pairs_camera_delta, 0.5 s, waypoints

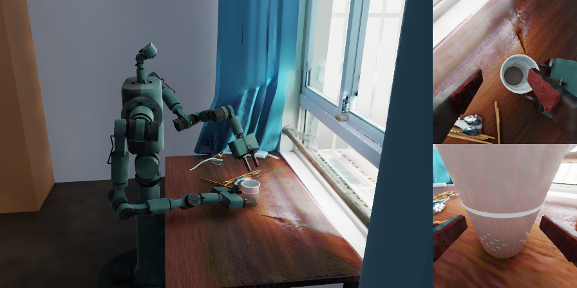R 136 241 1800, 84 2 54, 51 29 -81, 86. L 167 104 1799, 39 92 -2, -66 26 -71, 52. Camera 889, 0 -94 -34

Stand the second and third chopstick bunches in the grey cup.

R: position x=-29 y=-16 z=-25 rotation rx=+0.0 ry=+0.0 rz=+0.0 | L: position x=-15 y=-23 z=+0 rotation rx=-0.2 ry=-0.2 rz=+0.1 grip=-1
